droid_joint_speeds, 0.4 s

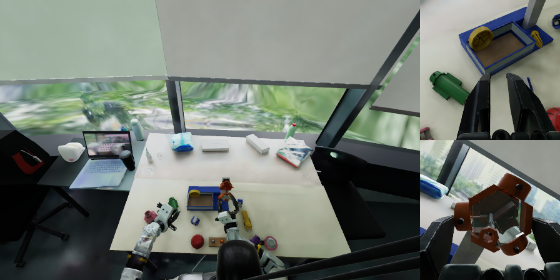R joints -37 -21 52 -9 3 22 -45, 365 9 159, 95 21 23, 7 -87 49, 67. L joints 23 83 31 -18 -74 29 -24, 290 235 159, 75 -44 -49, -50 -87 0, 13. Camera -73 66 1016, 70 4 -71, 6 -100 0

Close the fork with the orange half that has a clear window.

[0.02, -0.01, 0.01, -0.05, -0.01, 0.02, -0.02, 0.68, -0.53, 0.25, -0.58, 0.16, -0.08, -0.20, -0.14, 1.00]
